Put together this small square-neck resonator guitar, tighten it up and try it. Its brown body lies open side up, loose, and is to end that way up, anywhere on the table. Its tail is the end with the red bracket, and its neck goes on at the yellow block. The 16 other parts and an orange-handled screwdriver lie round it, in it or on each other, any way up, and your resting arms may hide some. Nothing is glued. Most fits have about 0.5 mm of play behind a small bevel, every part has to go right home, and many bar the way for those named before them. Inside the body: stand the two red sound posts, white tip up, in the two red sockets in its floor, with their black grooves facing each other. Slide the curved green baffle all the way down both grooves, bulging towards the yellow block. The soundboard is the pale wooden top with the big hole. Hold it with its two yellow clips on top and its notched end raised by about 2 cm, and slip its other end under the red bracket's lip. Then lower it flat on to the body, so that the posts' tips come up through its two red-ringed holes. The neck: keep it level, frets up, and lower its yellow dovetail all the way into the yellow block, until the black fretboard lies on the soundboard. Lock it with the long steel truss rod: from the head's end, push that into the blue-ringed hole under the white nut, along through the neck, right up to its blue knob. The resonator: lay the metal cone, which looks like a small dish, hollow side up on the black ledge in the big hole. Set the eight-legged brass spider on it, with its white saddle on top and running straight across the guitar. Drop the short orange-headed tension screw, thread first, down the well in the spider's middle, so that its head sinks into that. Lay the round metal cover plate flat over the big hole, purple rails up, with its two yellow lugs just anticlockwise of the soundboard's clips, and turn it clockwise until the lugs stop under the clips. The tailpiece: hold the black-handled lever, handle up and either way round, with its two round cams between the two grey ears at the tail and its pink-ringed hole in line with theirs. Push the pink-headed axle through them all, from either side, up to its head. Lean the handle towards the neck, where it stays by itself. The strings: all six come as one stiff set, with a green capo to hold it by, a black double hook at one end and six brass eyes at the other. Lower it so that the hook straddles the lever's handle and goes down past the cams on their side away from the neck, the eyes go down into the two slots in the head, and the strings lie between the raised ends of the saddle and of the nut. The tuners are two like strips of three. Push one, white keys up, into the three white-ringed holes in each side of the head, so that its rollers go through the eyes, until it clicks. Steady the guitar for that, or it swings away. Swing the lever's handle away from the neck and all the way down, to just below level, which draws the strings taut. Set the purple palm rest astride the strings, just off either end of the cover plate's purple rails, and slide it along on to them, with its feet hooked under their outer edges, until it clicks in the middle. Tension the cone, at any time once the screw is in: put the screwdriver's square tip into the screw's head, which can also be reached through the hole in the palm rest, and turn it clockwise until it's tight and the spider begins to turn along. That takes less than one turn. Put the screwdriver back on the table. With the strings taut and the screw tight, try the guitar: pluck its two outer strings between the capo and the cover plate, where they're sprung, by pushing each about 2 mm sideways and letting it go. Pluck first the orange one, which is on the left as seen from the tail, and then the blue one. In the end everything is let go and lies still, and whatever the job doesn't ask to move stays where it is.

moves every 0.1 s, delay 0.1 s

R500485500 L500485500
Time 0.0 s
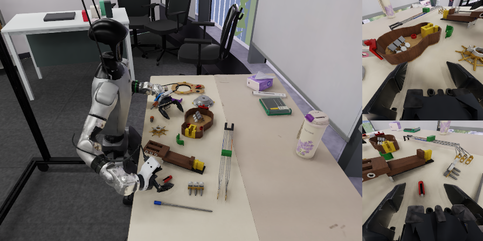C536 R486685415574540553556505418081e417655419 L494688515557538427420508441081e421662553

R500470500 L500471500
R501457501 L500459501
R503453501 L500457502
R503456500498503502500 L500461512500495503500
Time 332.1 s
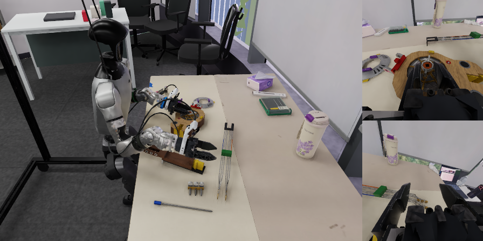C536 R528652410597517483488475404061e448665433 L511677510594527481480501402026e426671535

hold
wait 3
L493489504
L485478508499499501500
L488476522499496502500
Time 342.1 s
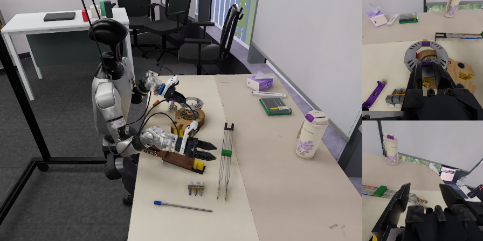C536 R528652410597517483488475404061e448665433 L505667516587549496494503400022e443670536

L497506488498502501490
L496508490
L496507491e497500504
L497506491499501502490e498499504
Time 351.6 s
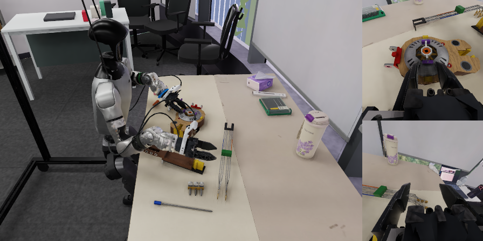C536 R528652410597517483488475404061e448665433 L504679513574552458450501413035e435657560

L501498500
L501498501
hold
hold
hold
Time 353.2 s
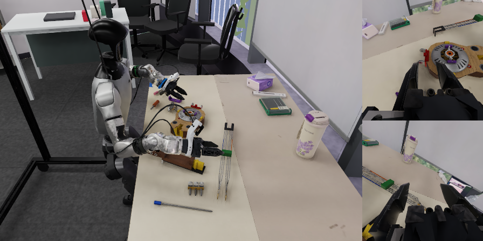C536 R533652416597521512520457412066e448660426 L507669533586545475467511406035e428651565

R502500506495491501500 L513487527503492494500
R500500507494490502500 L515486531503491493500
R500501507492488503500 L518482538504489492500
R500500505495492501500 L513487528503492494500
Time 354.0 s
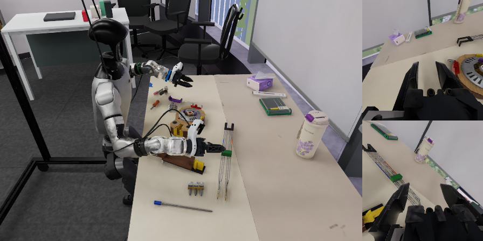C536 R533654421591530529541446426066e449655422 L517659552595532496488521403035e429649565

R498500503495492501500 L512485529503492494500
R496500503494491502500 L513484533504491493500
R495500503492489503500 L517480540505489491500
R497500503495493501500 L512486529503492494500
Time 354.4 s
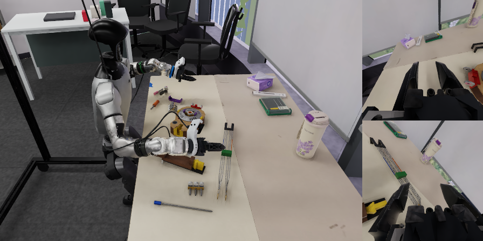C536 R531655422586536537551442436066e450653420 L521655561597524506499525403035e432649566

R496500502495493501500 L512487529503491494500
R495501503493492502500 L513486533503490493500
R493502503491489503500 L516483541504488492500
R496500501494493502500 L510491529503491495500
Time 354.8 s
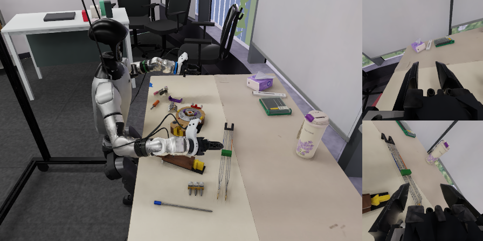C536 R530656424581542542559439447066e450651419 L526650572597516517512528405035e435649566

R494502501492491503500 L505497515502496498500
R491503502490489504500 L501499505
R488505502486486505500 L501498503
R486507503485485505500 L501497502
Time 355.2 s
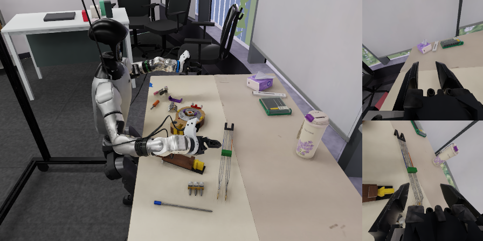C536 R527658425572551547568437464066e451648417 L527650575597515520515529405035e437649565

R485508503485485506500 L501498502
R485508502485485506500 L501497502
R485508502485485506500 L500498501
R484509502485485506500
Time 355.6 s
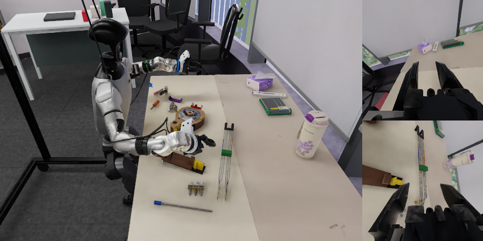C536 R521662427558565549578438490066e452644416 L527649575597515520515529406035e437649565

R483510502485485507500
R483510502485485507500
R484510503486484507500
R484511503486484507500e501485495
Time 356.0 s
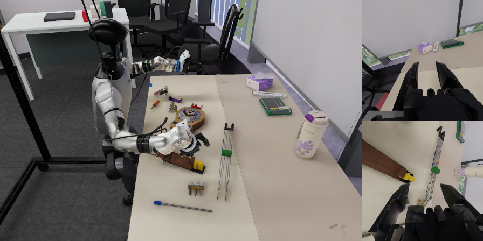C536 R515666429542578546583446516066e453641415 L527649576597515520516529406035e437649565

R483511503486484507500e500484495
R482512505488484507500
R483512510490483507500
R484511508489483507500
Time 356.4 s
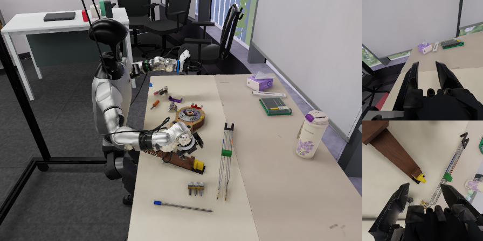C536 R509671430525589538581459542066e454638414 L527649575597514520515529406035e437649565

R484511508488483506500e503490499
R484511508488483506500e503489499
R483511508489482506500
R484511512491482507500
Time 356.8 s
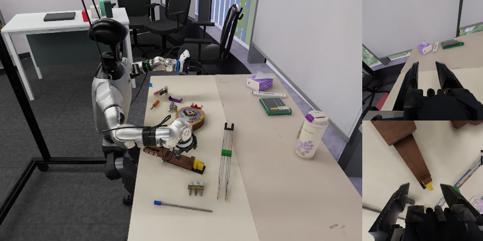C536 R503675433510595528572474564066e455636414 L527649575597514520516529406035e437649565

R484510510490482506500
R485510510490482505500e506494502
R491505506494488503500e504490500
R492505504494490503500
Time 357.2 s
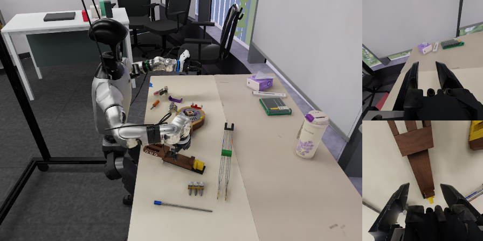C536 R498678436499599517557487581066e457635415 L527649575597514520516529406035e437649565

R491506505496490503500
R492504506496489502500
R497501504497493501500
R498500504497494500500e504489500
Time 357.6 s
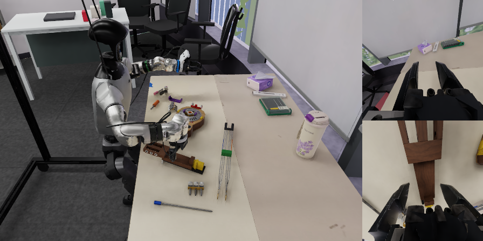C536 R494681438493599511548493588066e458633415 L527649575597514520516529406035e437649565

R498500504497494500500e504487500
R495503503496494501500
R494505504497494502500
R497502503497494501500
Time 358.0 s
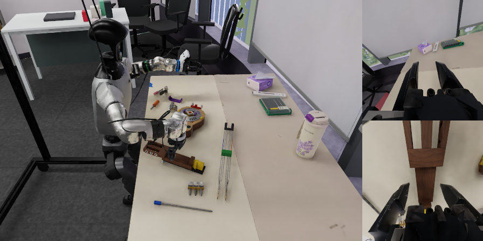C536 R492682439490599506540499592066e459631416 L527649575597514520516529406035e437649565

R500500503499496500500
R502498501e503494501
R504497500e502493500
R503498500
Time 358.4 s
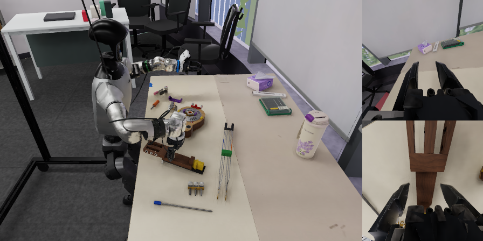C536 R491682439490599503535501594066e460631416 L527649575597514520516529406035e437649565

R502499501
R504497501
R504497500
R503498500
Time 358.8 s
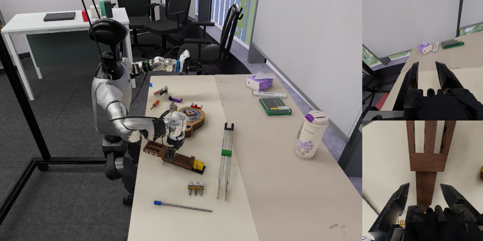C536 R491682440490599504536500593066e460630416 L527649575597514520516529406035e437649565

R502498501
hold
hold
hold
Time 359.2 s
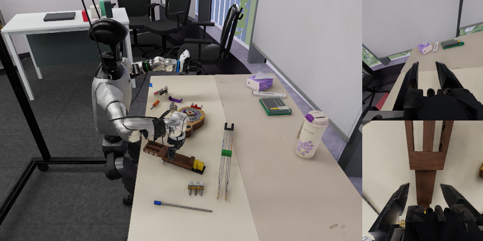C536 R492682440490599504536500593066e460630416 L527649575597514520516529406035e437649565

hold
R499508501
R499515501
R499517500
R499516500
R498514499
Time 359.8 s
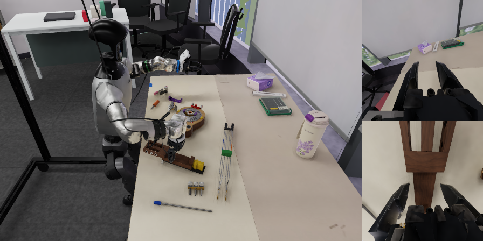C536 R492686440491599505536499593066e460631416 L527649575597514520516529406035e437649565

R498513499e502499501
R498512499e502498501
R497512498
R496513497
